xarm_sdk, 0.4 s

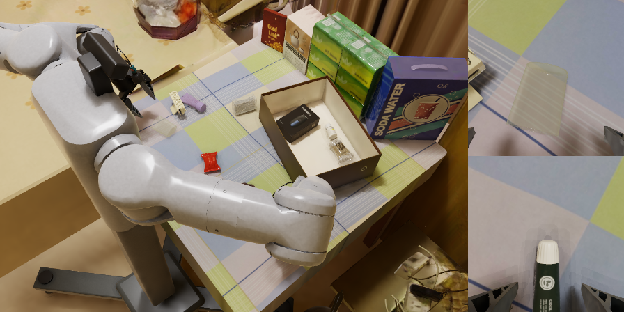R 304 -277 32, -9 19 -98, 89 46 0, 39. L 230 298 94, 29 -45 -85, -84 -54 0, 83. Camera -116 -616 1174, 35 45 -82, 80 -60 0
right.set_servo_cartesian([304.4, -277.0, 32.0, 179.8, -12.2, 117.2])
right.set_gripper_position(400)
left.set_servo_cartesian([229.8, 297.9, 94.4, -179.9, -32.0, -57.6])
left.set_gripper_position(850)

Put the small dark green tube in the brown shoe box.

right.set_servo_cartesian([301.9, -274.0, 13.5, 180.0, -12.1, 117.1])
right.set_gripper_position(408)
left.set_servo_cartesian([229.9, 297.8, 94.4, -180.0, -32.1, -57.4])
